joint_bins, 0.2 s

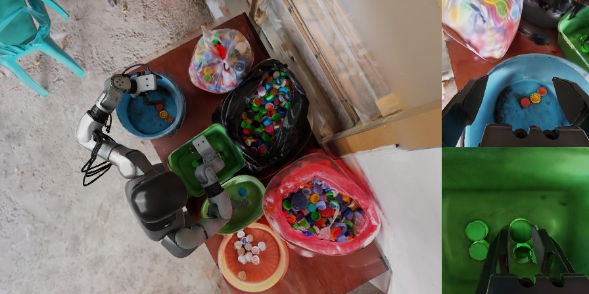R joints -70 -5 61 -2 -5 79 58, 208 80 40, -3 33 -94, 100 7 0, 24. L joints 43 62 72 -15 -43 43 -65, 169 344 184, 65 -31 -69, -42 -91 1, 81. Camera 214 -11 1454, 4 6 -100, 88 -48 0

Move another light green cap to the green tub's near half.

130 137 147 118 128 124 127 0 128 128 128 128 128 128 128 255
